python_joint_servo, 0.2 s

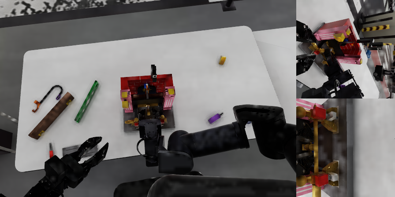R joints -46 -17 103 -90 94 20 79, 402 7 65, 70 -8 -71, 12 99 0, 22. L joints 63 64 13 -130 33 -4 -11, 278 190 214, 56 -68 -47, -77 -63 -1, 24. Camera 141 58 925, 35 -7 -93, -19 -98 0
right.servo_j([-0.800, -0.298, 1.803, -1.576, 1.639, 0.348, 1.372])
right.gripper.move(0.022)
left.servo_j([1.094, 1.121, 0.229, -2.276, 0.579, -0.077, -0.199])
left.gripper.move(0.024)

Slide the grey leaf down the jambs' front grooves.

right.servo_j([-0.803, -0.310, 1.808, -1.623, 1.651, 0.349, 1.411])
left.servo_j([1.037, 1.165, 0.201, -2.257, 0.596, -0.030, -0.202])
left.gripper.move(0.035)
